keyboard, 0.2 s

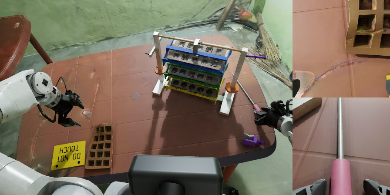R 381 839 447, -19 63 75, 97 0 25, 37. L -399 735 431, 23 97 3, -2 4 -100, 82. Camera 851, -12 82 56, 99 14 0

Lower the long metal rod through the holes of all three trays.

-
